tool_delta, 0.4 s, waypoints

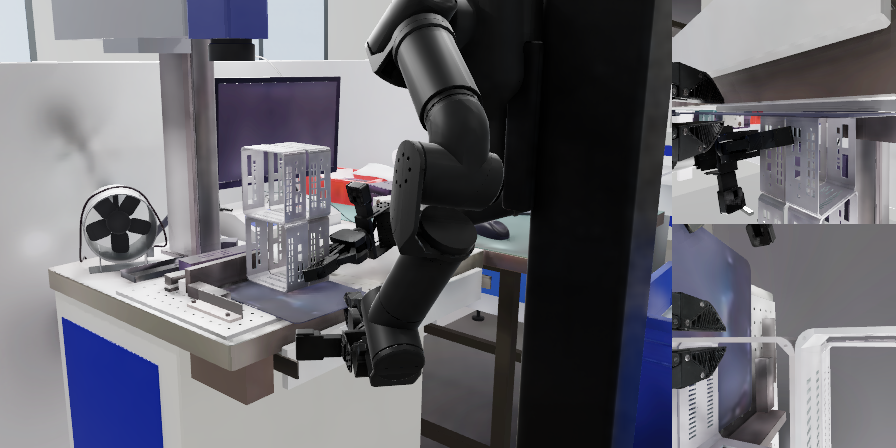R -65 420 1341, -69 23 -69, -71 0 71, 16. L 29 456 1248, -16 0 99, 0 -100 0, 20. Camera 456, 0 23 97, 100 0 0

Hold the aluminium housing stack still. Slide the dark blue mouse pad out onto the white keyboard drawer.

R501499510500499500498 L501500505501500501496
